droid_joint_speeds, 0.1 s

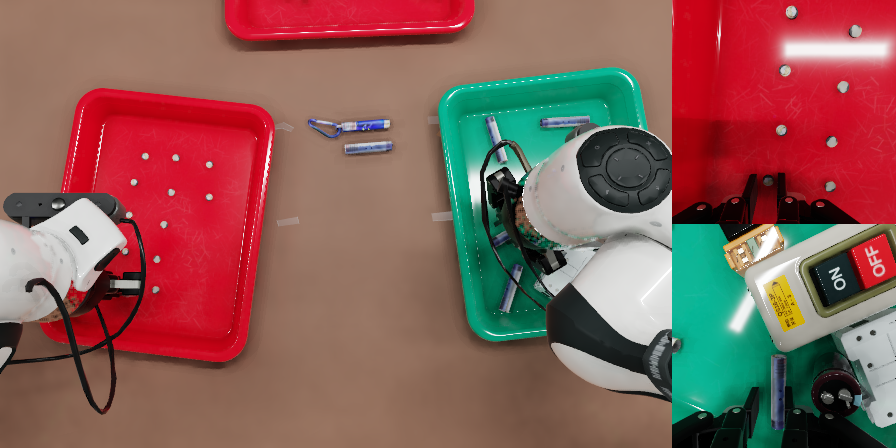R joints 15 23 18 -134 -16 156 109, 413 -225 23, 0 0 -100, -88 -48 -1, 25. L joints -16 15 -15 -150 11 163 -41, 349 286 18, 0 0 -100, -1 -100 0, 21. Camera 307 -18 865, 14 2 -99, -2 -100 -2

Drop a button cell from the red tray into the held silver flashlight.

[0.00, 0.00, 0.00, 0.00, 0.00, 0.00, 0.00, 0.73, 0.00, 0.00, 0.00, 0.00, 0.00, 0.00, 0.00, 0.77]
